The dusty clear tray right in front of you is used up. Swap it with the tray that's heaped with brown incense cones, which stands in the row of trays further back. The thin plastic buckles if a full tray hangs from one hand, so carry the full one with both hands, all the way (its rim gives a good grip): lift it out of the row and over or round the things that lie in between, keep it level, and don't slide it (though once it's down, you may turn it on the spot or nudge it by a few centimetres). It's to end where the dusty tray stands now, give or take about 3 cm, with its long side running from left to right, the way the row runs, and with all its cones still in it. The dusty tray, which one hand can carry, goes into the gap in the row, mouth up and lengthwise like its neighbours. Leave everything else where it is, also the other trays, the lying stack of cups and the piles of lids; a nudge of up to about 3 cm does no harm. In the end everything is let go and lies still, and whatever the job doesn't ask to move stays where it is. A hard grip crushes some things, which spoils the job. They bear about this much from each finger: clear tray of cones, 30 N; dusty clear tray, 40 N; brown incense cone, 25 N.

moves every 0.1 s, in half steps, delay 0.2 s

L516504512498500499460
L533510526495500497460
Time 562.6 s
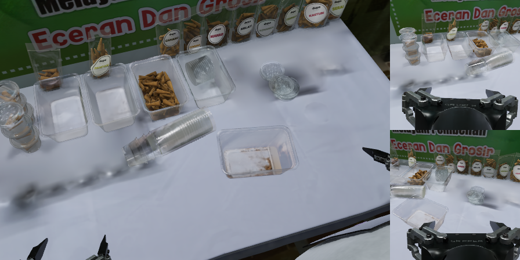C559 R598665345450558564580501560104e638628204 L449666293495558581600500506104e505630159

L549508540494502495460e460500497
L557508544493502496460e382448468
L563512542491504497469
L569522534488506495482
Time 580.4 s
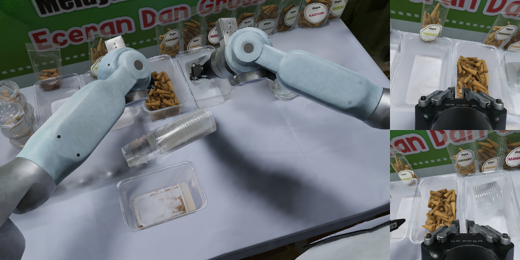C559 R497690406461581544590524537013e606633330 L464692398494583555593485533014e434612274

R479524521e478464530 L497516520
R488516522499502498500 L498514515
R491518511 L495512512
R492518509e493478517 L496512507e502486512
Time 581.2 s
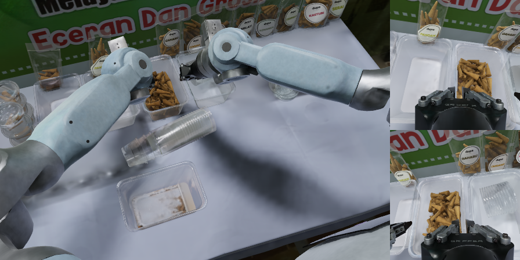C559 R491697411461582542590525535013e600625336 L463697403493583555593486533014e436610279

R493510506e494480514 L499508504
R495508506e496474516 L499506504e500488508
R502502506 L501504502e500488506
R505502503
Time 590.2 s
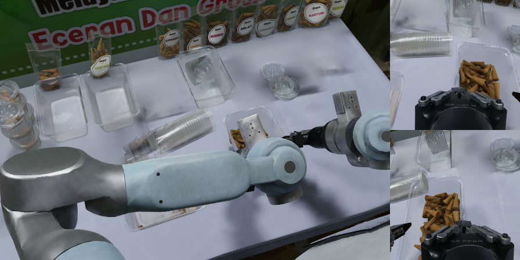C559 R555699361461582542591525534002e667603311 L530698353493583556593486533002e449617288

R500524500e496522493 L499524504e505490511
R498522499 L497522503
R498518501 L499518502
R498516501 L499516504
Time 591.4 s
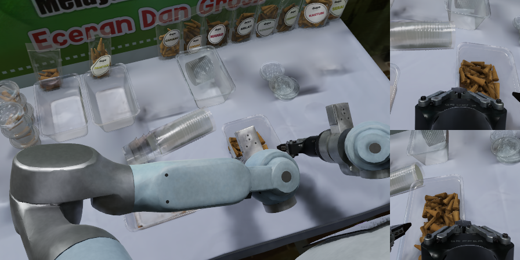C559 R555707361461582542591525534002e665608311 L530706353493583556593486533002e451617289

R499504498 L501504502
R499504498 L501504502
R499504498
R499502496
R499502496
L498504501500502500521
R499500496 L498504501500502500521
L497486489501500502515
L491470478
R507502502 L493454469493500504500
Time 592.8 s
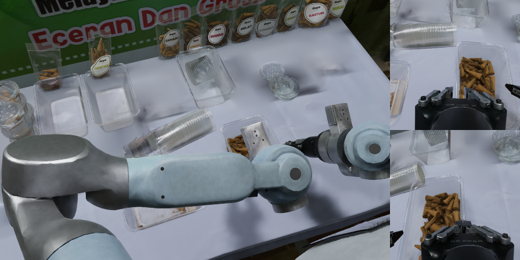C559 R554707360460582540589526537002e666607311 L530696344491587548594492533022e449610291

R501500525502466499500 L434486474483498513508
R502500529501464498500 L431492473481498512506e477448501
R500498529501464498500 L433492472481498512500e480440504
R498500530502466499500 L431504485484498515500
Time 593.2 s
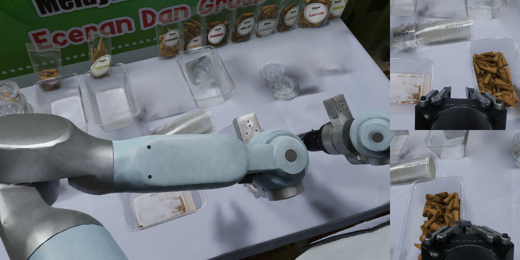C559 R552707362451582529578526558002e666604312 L519693336484592534594504533030e445601293

R498500530502466499500 L435522486483498513500
R495500526500466500500 L450532494484498511500e503472511
R491500526500466500500 L466534504488498510500e518468524
R489500526502464499500 L477518513496498507500
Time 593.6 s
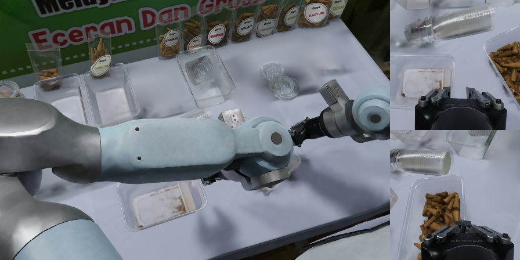C559 R551707365445582514558526577002e664602315 L509697332477595522593515532030e444595293

R488498524502464499500 L483506507
R490500522500466500500 L490500503e507472510
R488500522500466500500 L490502501e508468514
R486498523502466499500 L487500506
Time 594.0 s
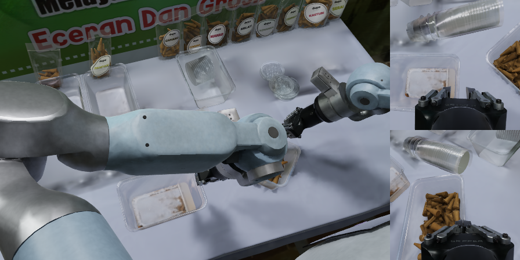C559 R548707367443582498534526591002e659602322 L508699333475595520593518533030e446591296

R485498521502466499500 L490502501
R484498517500464500500 L494500502
R484498517500464500500 L494500502e507478508
R484498517502466499500 L496500501e507476508
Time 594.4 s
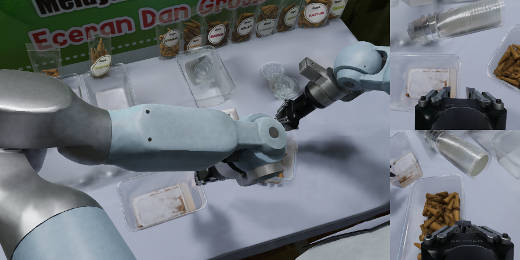C559 R544707368446582482507526596002e650602330 L507699334474594520593519533030e447588297

R486500517502470499500
R491500513500482500500
R493500512500484500500
R493498506500480500500
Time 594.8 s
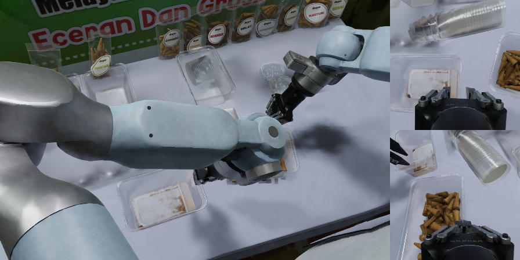C559 R541707369451582471485525596002e639602337 L506699334474594520593519533030e447586298

R490498507502480499500
R494498508502486499500
R492498509500486500500
R493500504500484500500
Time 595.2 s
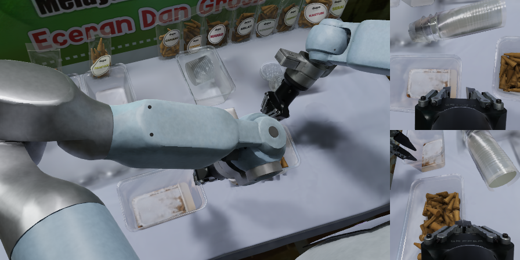C559 R540707369456582465472525593002e633602340 L506699334474594520593519533030e448586298

R493498506500492500500
R500498506
R502498506
R501498504
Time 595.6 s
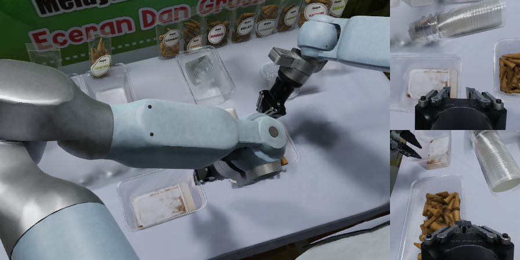C559 R539707369459582461465525590002e629602342 L506699334474594520593519533030e448586298

R501498504
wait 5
R500500500500500500523 L497514503
R500500500500500500523 L493528506
R502502499500500500517 L489538505
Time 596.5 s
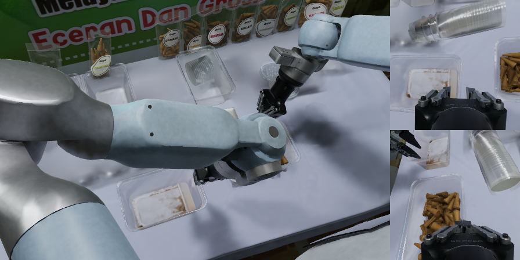C559 R539706369458582461465525590007e629601342 L506700334474594521593518533030e448586298

R502504499500500500505 L489542505
L491534505
L492524502
L496512501500502500494
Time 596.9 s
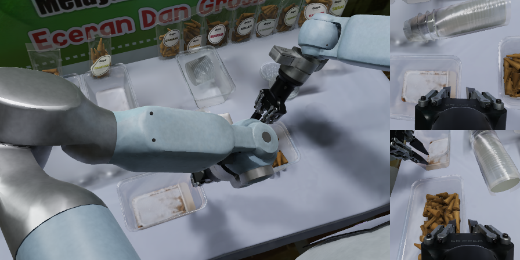C559 R539706369458582461465525590024e629601342 L504707336474594520592519533030e448589298

L499504498500502500494
L499500498500502500487
L499500498500500500487
L499502498500500500488
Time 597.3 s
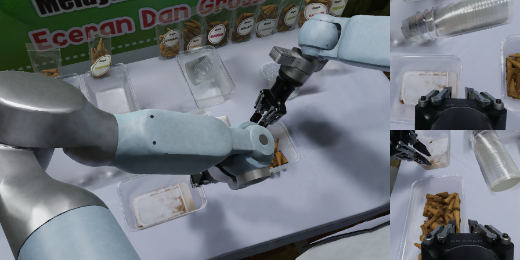C559 R539707369458582461465525590024e629601342 L504708336474594521593519532022e448590298

L499500498500500500491
L499500498500500500493
L500500500500500500495
hold
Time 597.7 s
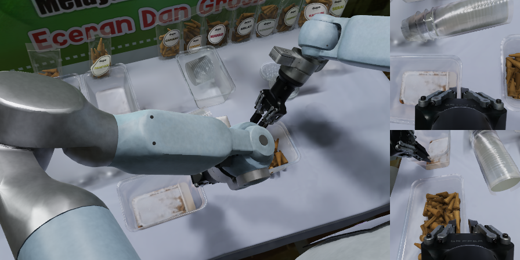C559 R539707369458582461465525590024e629601342 L504708336474594521593519532004e448590298

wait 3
R509482508 L500490500500500500504
R517464516 L500478500
R530440524 L501454502
R537426525 L501438502
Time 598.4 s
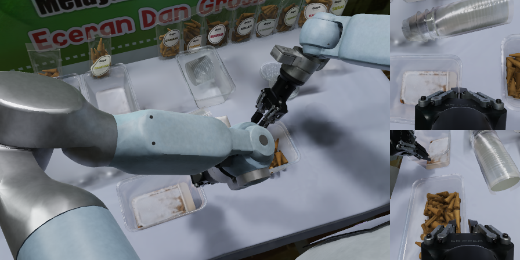C559 R541704371458582461465525590024e631599341 L504707335474594521593519533003e448588298

R544422520 L503422503
R544424514 L502412501
R540436507 L504414505
R531446505 L504420505
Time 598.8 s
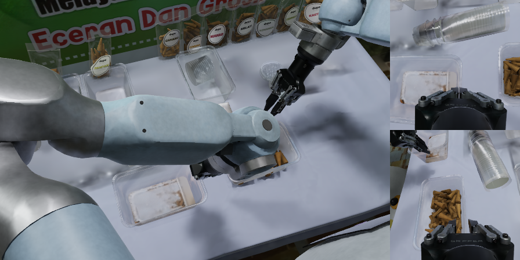C559 R550689375459582461465525590024e637592340 L504692335473594520593519533003e445582297

R515470500 L503454503
R501488498 L501484504
R498498494
R499498496
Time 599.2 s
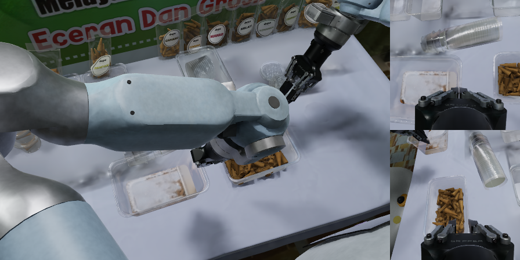C559 R554682376458582461465525590024e641588339 L504682336474594521593519533003e443575295

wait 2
L501498516498516501500
L502498535498532501500
L497498547502534499500
L494498543502534499500
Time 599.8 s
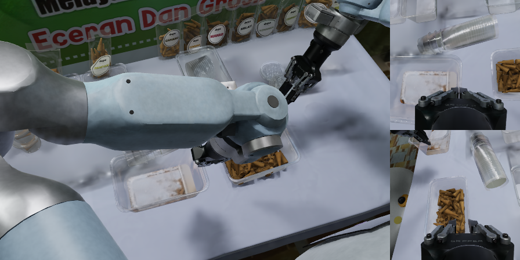C559 R554682376458582461465525590024e641588339 L505682339477595523596519520003e443574295

L490498543501536502500
L490498545501536502500
L486498544502534499500
L484498544502534499500
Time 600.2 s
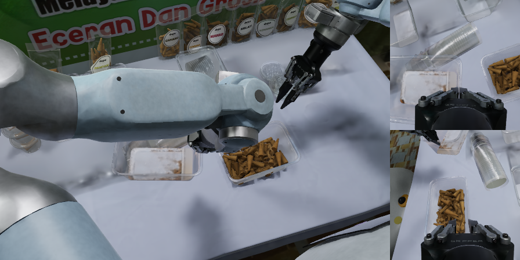C559 R554682376458582461465525590024e641588339 L505682347484595529598519492003e441571293

L482500543501534502500
L482498545501534502500
L478498546500534500500e500462494
L474498547500534500500e505454496
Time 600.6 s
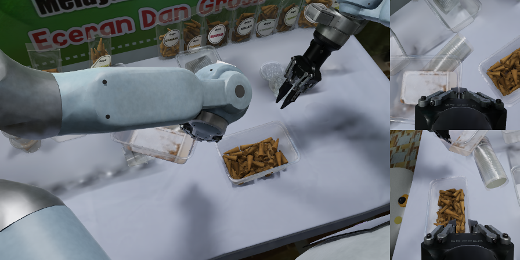C559 R554682376458582461465525590024e641588339 L504682355493594532592519466003e439568290

L467496550501534504500
L469498549501534502500
L467498552501534502500e516456506
L464496555503534503500
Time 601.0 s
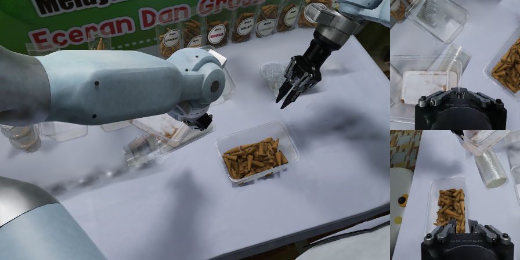C559 R554682376458582461465525590024e641588339 L500682363503595532579517442003e439562290

L465496556502534501500
L462498555500534500500e532464517
L460496562501534502500e543464525
L452494564503536503500
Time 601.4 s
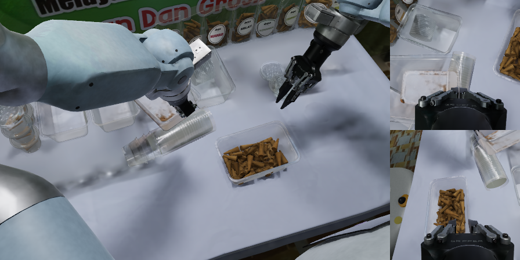C559 R554682376458582461465525590024e641588339 L496682372513594530561517422003e443556292

L455496566502534501500
L455500566501534504500
L468518562501520504500
L478534559502506501500
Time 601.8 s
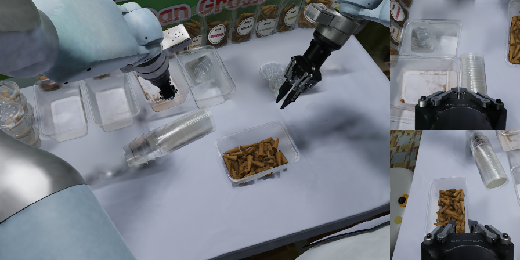C559 R554682376458582461465525590024e641588339 L488682383520594526536518408003e449555296

L491556532e504568520
L494568514e495572510
L502572501
L502570501
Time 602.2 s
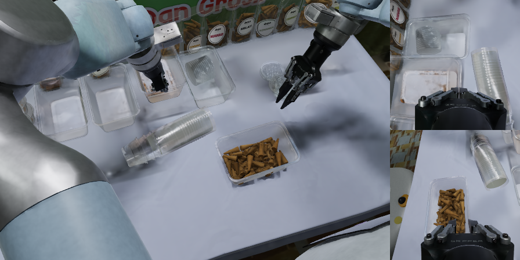C559 R554682376458582461465525590024e641588339 L485692390520594527533519408003e452565301

L501560504
L501556502e501556502
L499540502e495546497
L504528501
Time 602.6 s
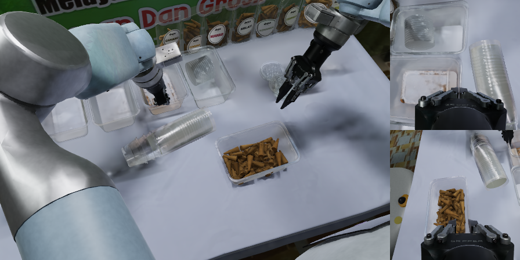C559 R554682376458582461465525590024e641588339 L485704391519594527533520407003e453575303

L501510504500500500516
L501502504500500500516
L502500501500500500512
hold
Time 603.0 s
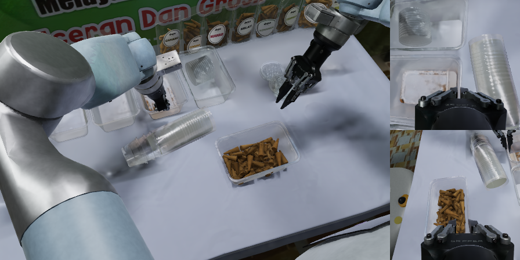C559 R554682376458582461465525590024e641588339 L485708391520594526534519408016e453580302

hold
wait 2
L498480494
L493460490
L485430484
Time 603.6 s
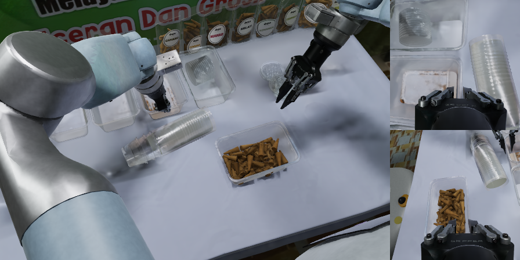C559 R554682376458582461465525590024e641588339 L485707390520594526533518408018e451578301

L484414474e446446458
L486414460502502499522e441448449
L493422454501502498522
L495436456499502498515
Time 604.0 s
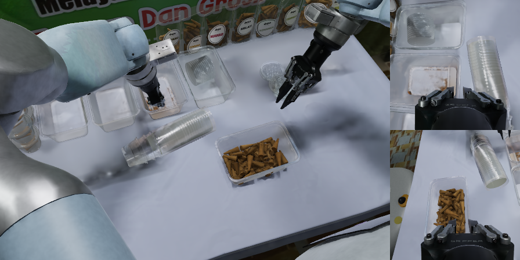C559 R554682376458582461465525590024e641588339 L481692385519594527534519408025e444569295

L494444464
L494470479
L498490492
L499502496
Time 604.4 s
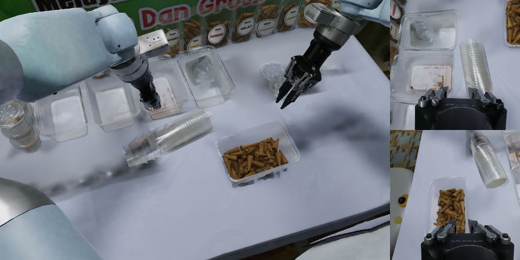C559 R554682376458582461465525590024e641588339 L480681378520594527533519408040e438561288

L497502497
L497500497
hold
hold
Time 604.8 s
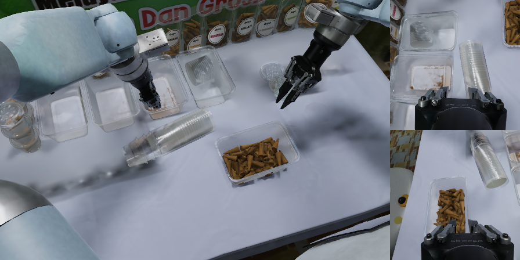C559 R554682376458582461465525590024e641588339 L480681378521594526533519408040e437560288

hold
hold
hold
hold
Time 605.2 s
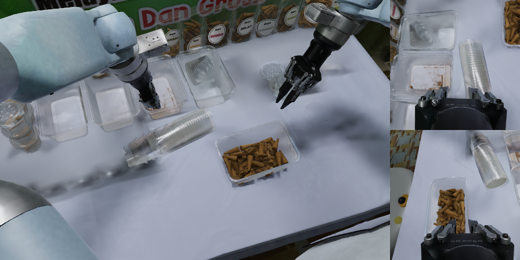C559 R554682376458582461465525590024e641588339 L480681377520594526533519408040e437560287

hold
hold
hold
hold
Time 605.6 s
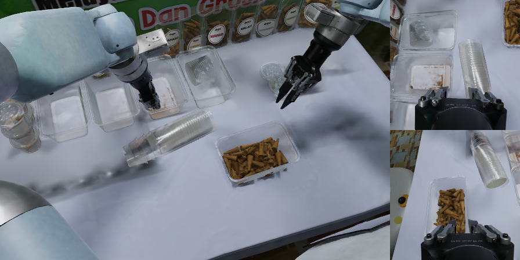C559 R554682376458582461465525590024e641588339 L480681377520594526533519408040e437560287

hold
hold
hold
hold
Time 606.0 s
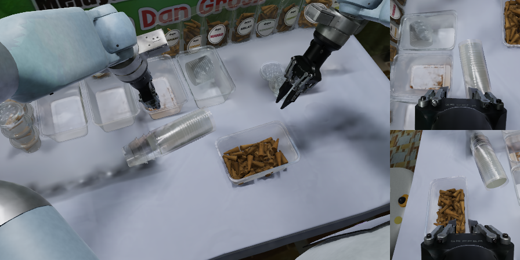C559 R554682376458582461465525590024e641588339 L480681377520594526533519408040e437560287

done
